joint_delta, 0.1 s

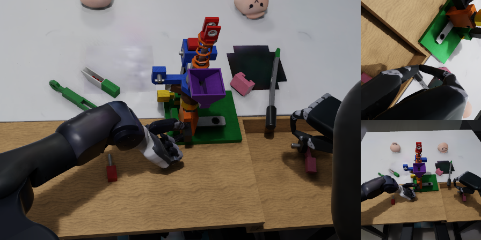R joints -22 -41 16 -28 -34 1 33, 414 -160 158, 35 38 -86, 61 60 52, 0, tips -3 102 165, -3 123 178, -16 93 120, -33 96 122, -55 97 120. L joints -59 39 -70 8 -157 15 50, 473 41 65, 44 -90 -2, -2 1 -100, 27, tips 0 110 158, 0 161 168, 8 104 106, 27 105 107, 46 109 110. Camera 3 195 849, 53 -16 -83, -9 -99 13

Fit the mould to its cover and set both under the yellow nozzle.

Ri500500500 L494491499530499516497473t500499500i500500500
